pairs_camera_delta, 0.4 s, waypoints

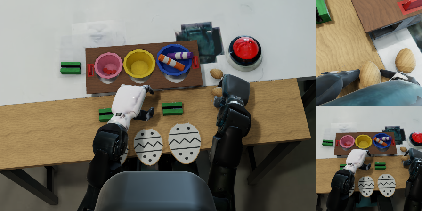R 182 -41 1304, -44 7 89, 32 -92 23, 30, tips -30 102 171, -36 152 184, -33 98 111, -53 109 113, -68 107 107. L -28 -3 1211, 39 34 85, 20 -94 29, 50, tips -27 122 120, -20 199 117, -5 129 78, 15 132 75, 29 135 74. Camera 1215, 0 -37 -93

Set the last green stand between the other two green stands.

R: position x=+0 y=-2 z=+0 rotation rx=+0.1 ry=-0.1 rz=+0.0 grip=-30 thumb thumb_x=+0 thumb_y=+0 thumb_z=+0 | L: position x=-122 y=-54 z=-15 rotation rx=+2.4 ry=-15.4 rz=+9.0 grip=+5 thumb thumb_x=+0 thumb_y=+1 thumb_z=+0 index index_x=+0 index_y=+0 index_z=+0
